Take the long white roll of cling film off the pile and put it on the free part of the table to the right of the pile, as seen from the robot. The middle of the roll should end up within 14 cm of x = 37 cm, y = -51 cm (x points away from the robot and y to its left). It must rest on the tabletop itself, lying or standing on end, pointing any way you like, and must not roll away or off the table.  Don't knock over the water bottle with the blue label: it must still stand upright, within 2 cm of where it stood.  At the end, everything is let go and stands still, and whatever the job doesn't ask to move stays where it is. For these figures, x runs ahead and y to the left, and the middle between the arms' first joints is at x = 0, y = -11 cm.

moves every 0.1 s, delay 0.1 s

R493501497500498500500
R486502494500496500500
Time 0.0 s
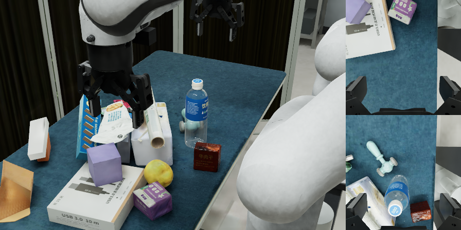C529 R529598533500600503589501455085e633515476 L473600423501600500588499453085e576516365

R471505488500492500500
R459508483499488499500
R444512477498484498493
R434515474497481498493
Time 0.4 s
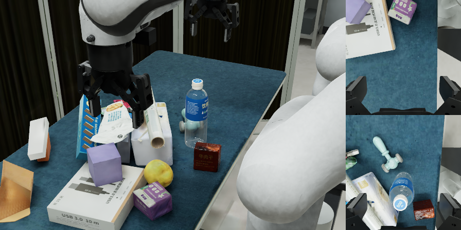C529 R523598530498600504592504461085e631514478 L473600423501600500588499453085e576516365

R428517473497480497490
R427518473496480497500
R428524473496480497494
R430529474496480497500
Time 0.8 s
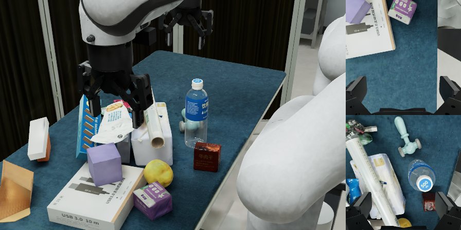C529 R505601523498600504598503479075e617509485 L473600423501600500588499453085e576516365

R438541477496480497494
R446551479496480497500
R461556485497482498494
R473557490497484498500
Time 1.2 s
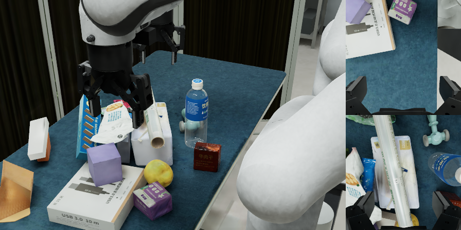C529 R488611517499600502600501498069e600507491 L473600423501600500588499453085e576516365

R484549494498489498500
R491540496498493499500
R494529497499496500500
R497521497499497500500
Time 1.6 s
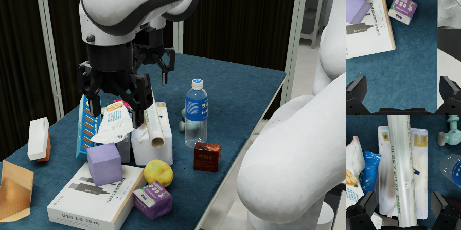C529 R484625515500600500600500507066e588508494 L473600423501600500588499453085e576516365

R499514497
R500510497
R500507497
R500507497
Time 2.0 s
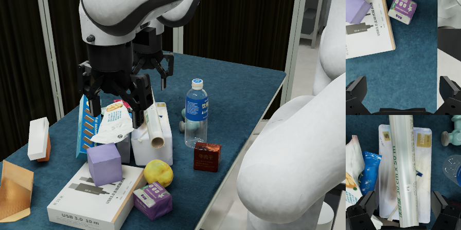C529 R483628515500600500600500507066e586509495 L473600423501600500588499453085e576516365

R500507497
R500507497
R500506497
R500505497
R500503498
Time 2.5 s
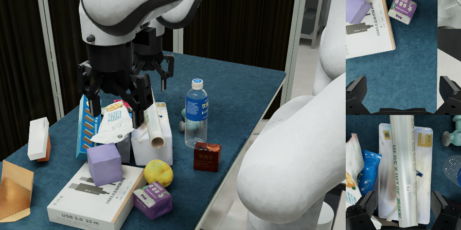C529 R483629515500600500600500509066e585509495 L473600423501600500588499453085e576516365

hold
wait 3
R500508500500499500500
R501518500501497500500
R502531500501495500500
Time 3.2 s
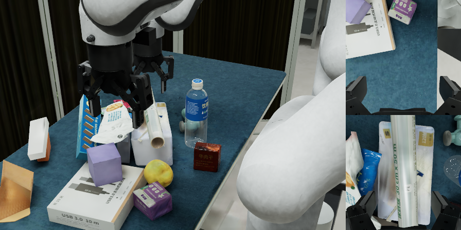C529 R483631515500600500599500510066e584509496 L473600423501600500588499453085e576516365

R503541500502494500500
R503542501502496499500
R502538502502497499500
R501528503502498499500
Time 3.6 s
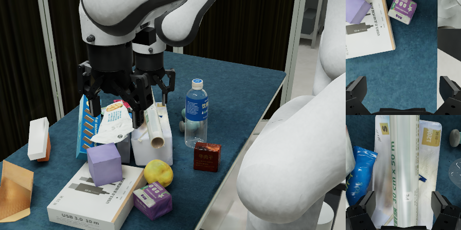C529 R484641514499600500599501514066e579510497 L473600423501600500588499453085e576516365

R500520503
R500512504
R500507504
R500503504
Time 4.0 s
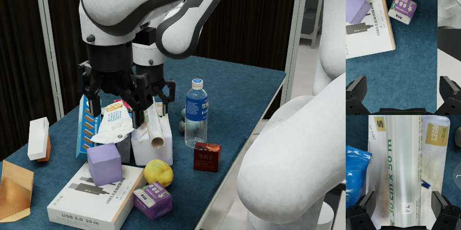C529 R484648514500600499599500514066e575512499 L473600423501600500588499453085e576516365

R501501504
R501500504
R501500504
R501500504
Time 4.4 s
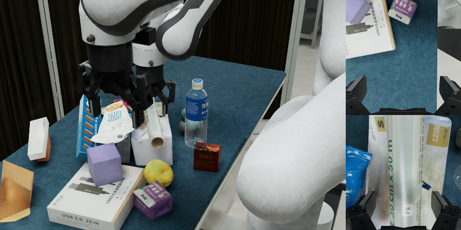C529 R484648514500600500599500516066e574512499 L473600423501600500588499453085e576516365

R501500503
R501500502
R501500502
hold
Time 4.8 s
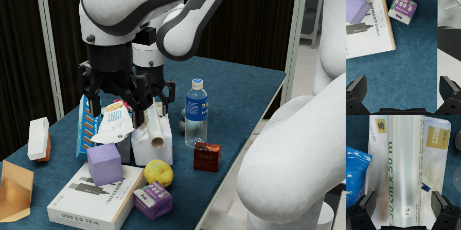C529 R484648514500600501599500516066e574512499 L473600423501600500588499453085e576516365

hold
R500500501500500500460
R500500501500500500460
R500500501500500500460
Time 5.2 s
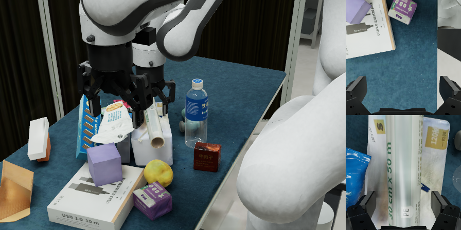C529 R484648514500600501599500515058e574512499 L473600423501600500588499453085e576516365

R500500501500500500460
R500500501500500500463
R500500501500500500465
R500500500500500500465
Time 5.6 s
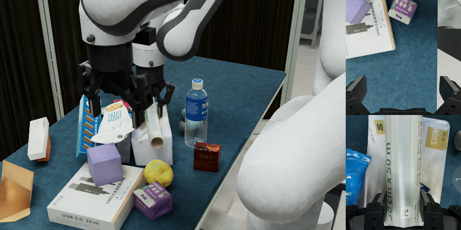C529 R484648514500600501599500515035e574512499 L473600423501600500588499453085e576516365

R500500500500500500465
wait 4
R500493500
R500486500
R500472500
R500458500
R500451499
R501450498
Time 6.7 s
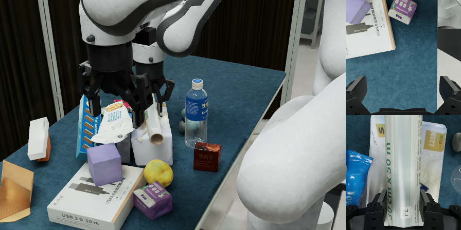C529 R484644515500600502599500515035e577511498 L473600423501600500588499453085e576516365

R501462497
R502476495
R502487494
R502492494
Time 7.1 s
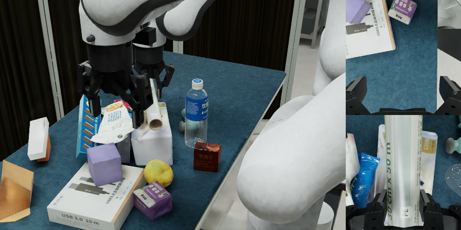C529 R484635516499600504599500515035e583509496 L473600423501600500588499453085e576516365

R502494494
R502494494
R500493494
R499493494
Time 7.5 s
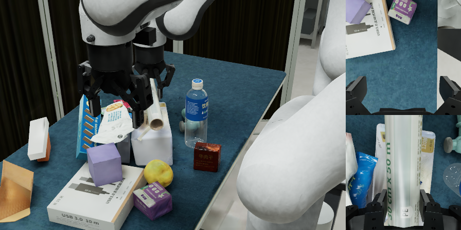C529 R484635516500600503599499515035e583509496 L473600423501600500588499453085e576516365

R499494496
R499496497
R500498499
hold
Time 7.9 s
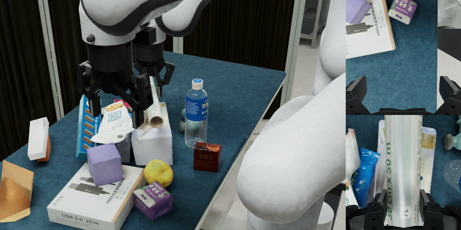C529 R484633515500600502599500515035e584509496 L473600423501600500588499453085e576516365

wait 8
R500502509
R500501517
R500501534
R500501547
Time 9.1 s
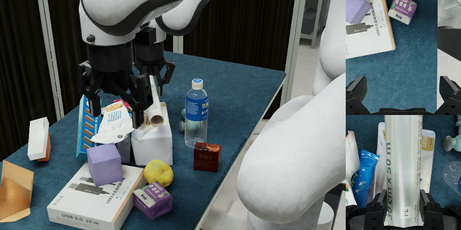C529 R484633517500600501599500515035e584509496 L473600423501600500588499453085e576516365

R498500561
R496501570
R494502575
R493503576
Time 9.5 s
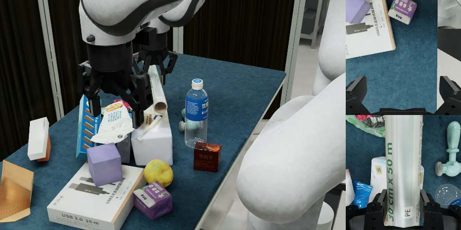C529 R486631534499600502599501515034e584509499 L473600423501600500588499453085e576516365

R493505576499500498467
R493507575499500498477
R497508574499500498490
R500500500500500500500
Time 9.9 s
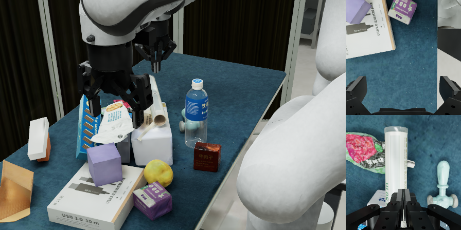C529 R487630556499600501599501515001e580511505 L473600423501600500588499453085e576516365

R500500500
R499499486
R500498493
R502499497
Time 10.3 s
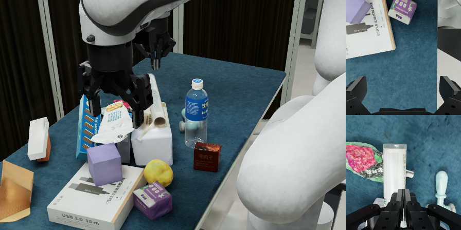C529 R486630560499600501599501517002e578512507 L473600423501600500588499453085e576516365

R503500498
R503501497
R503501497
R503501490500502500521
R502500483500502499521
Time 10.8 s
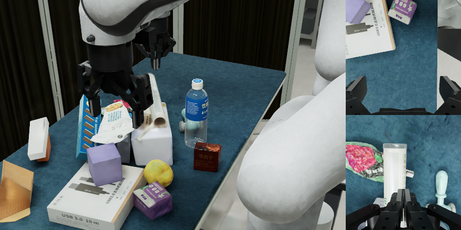C529 R486630560499600501599501516002e578512506 L473600423501600500588499453085e576516365

R500499473500502499540
R499499464499502499540
R499498457500502499540
R499498452500501499532
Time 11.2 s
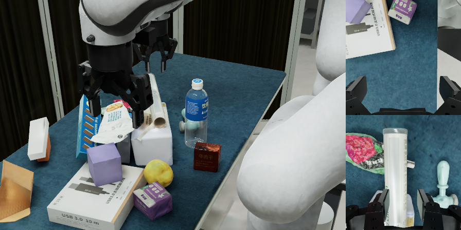C529 R486630553500600500599500514040e579511504 L473600423501600500588499453085e576516365

R500498457500501500520
R501498464500500500509
R501499475
R501499483
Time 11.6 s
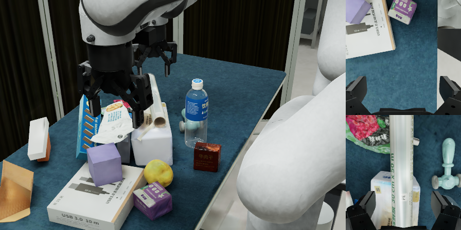C529 R485630540501600500599499514066e582510501 L473600423501600500588499453085e576516365

R500500491
R500500495
R499500497
R499500497
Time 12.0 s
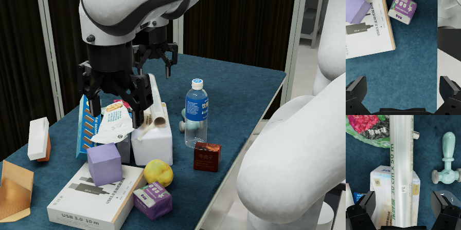C529 R486630537501600500599499514066e583510500 L473600423501600500588499453085e576516365

R499500497
R499500497
R499500497
R499500498
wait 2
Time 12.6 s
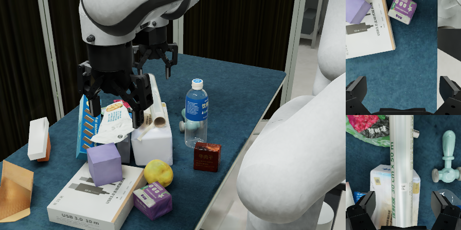C529 R486630537501600500599499514066e583509500 L473600423501600500588499453085e576516365

hold
hold
R499510501
R499519501
R499532500499501500500
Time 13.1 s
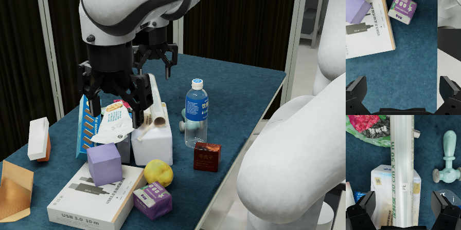C529 R486630537500600500599500514066e583510500 L473600423501600500588499453085e576516365

R498542501
R497545502
R495543503
R494535503
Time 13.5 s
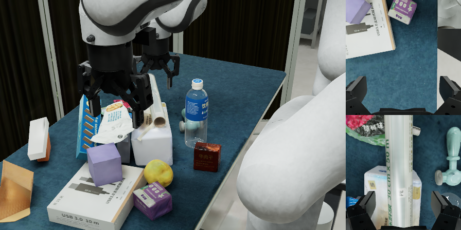C529 R487639536499600500599501513066e580511501 L473600423501600500588499453085e576516365

R494527503
R494519503
R495513503
R495509503
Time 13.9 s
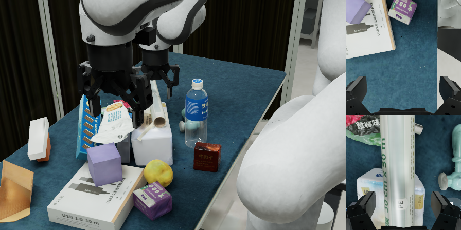C529 R487646536500600499599500513066e575512503 L473600423501600500588499453085e576516365

R495507503
R495507503
R495507503
R495507503
R495505503
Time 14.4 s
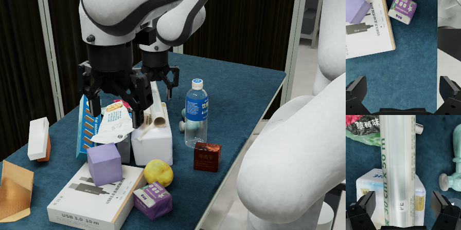C529 R487647536500600499599500513066e574513504 L473600423501600500588499453085e576516365

R495503503
R496501503
R498499502
R500498501
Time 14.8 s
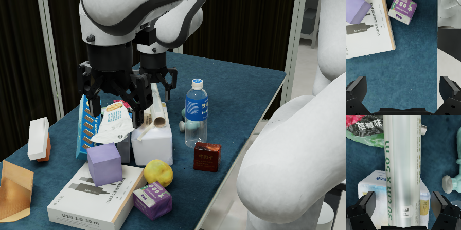C529 R485648536500600499599500513066e572513505 L473600423501600500588499453085e576516365

R502498501
R503498501
R503499500
R503499500
R503499500
R503499500
R503499500
R503499500
R503498500500500499460
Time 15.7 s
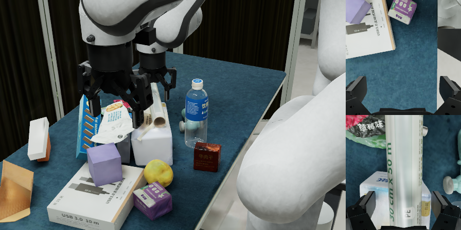C529 R485648537500600499599500513066e572514505 L473600423501600500588499453085e576516365

R502498500500500499460
R501498500500500500460
R500498500500500500460
R499499500500499500463
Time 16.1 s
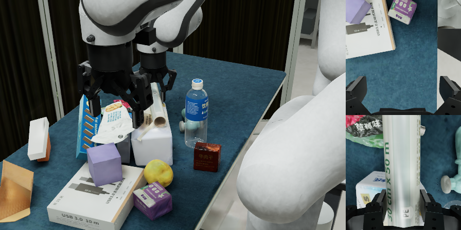C529 R486648537501600499599499512036e572513505 L473600423501600500588499453085e576516365

R500500499500499500465
R500500499500499500465
R500500499500499500465
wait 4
R500493499
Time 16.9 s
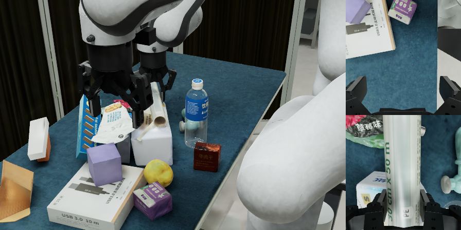C529 R486648537501600499599499513035e572513505 L473600423501600500588499453085e576516365

R500487500
R500472500
R499459500
R498454501
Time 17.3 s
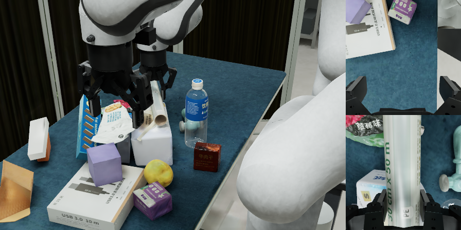C529 R486645537502600498599499513035e574513504 L473600423501600500588499453085e576516365

R498455501
R499469500
R499483500
R499494500
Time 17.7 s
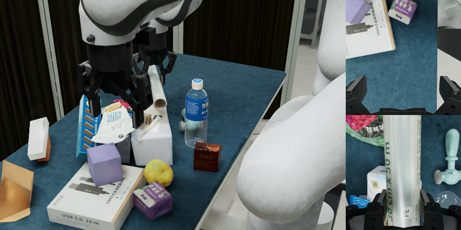C529 R486634537501600499599499513035e580510501 L473600423501600500588499453085e576516365

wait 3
R498500507
R498500513
R497500526
R496500537
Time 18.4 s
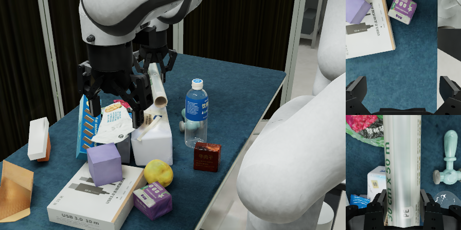C529 R486633538501600499599499514035e581510501 L473600423501600500588499453085e576516365

R495501552
R493502562
R496504568
R498505570
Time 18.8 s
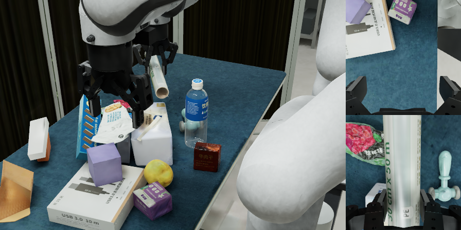C529 R487632551500600499599500514035e579511504 L473600423501600500588499453085e576516365

R507507567
R514507563
R526508555500501500490
R535507547
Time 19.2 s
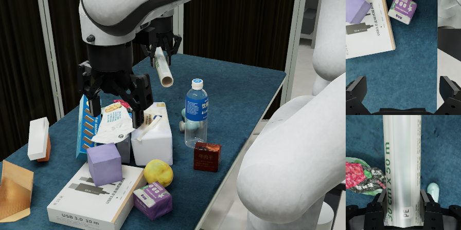C529 R491633571501600500599499514035e576513510 L473600423501600500588499453085e576516365

R545507534
R552507525
R558511514
R562512506
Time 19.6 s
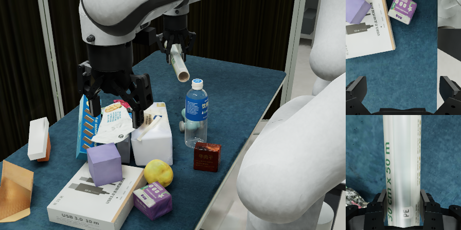C529 R504636583503600499599497513035e578513513 L473600423501600500588499453085e576516365

R560520502501501503490
R557526500502501503490
R548538499502500503490
R540547499
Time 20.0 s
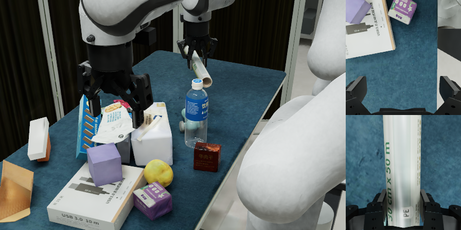C529 R522643586502600499599498513035e582512513 L473600423501600500588499453085e576516365

R527551499
R517553501
R508550503
R503546505
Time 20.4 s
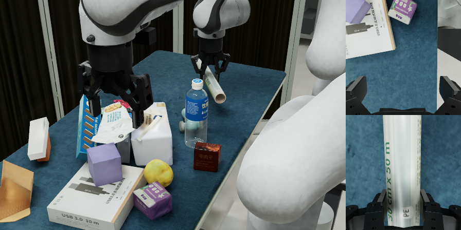C529 R531656584501600499599499514035e580514517 L473600423501600500588499453085e576516365

R500537505
R499529505
R497521506
R496515507
